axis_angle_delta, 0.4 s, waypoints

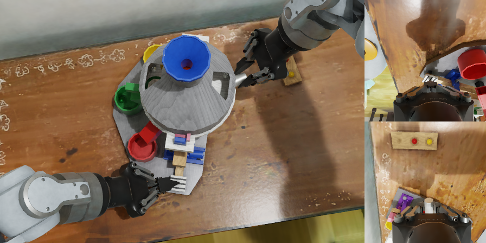R 569 -96 88, -12 40 -91, -95 -31 -1, 22. L 381 24 41, 16 -68 -71, 97 22 0, 0. Camera 308 -7 864, 23 2 -97, 0 -100 -2

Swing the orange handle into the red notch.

right position: 1.9 1.0 -0.1; rotation: -0.36 -0.18 0.92 8.9; gripper: 2.2
left position: -0.2 0.2 -0.5; rotation: 0.74 0.66 0.12 0.8
